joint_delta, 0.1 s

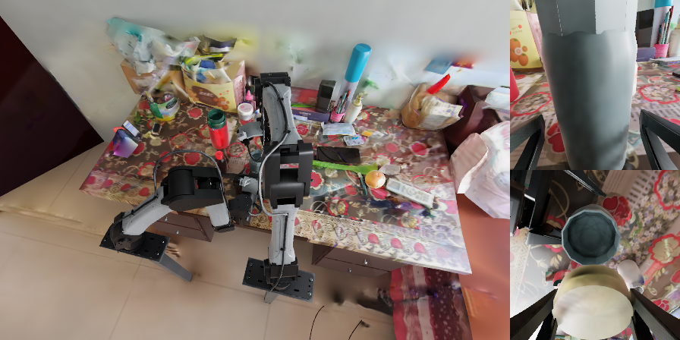R joints 17 116 115 -89 0 -99, 363 -125 176, -1 -1 -100, 89 45 -1, 61. L joints -64 140 52 87 -63 0, 327 -89 49, 100 -1 -1, -1 -100 -1, 84. Camera -123 -194 809, 52 12 -85, 23 -97 0

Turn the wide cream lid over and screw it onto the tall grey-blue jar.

R500500500500500500459 L510503510489516507501
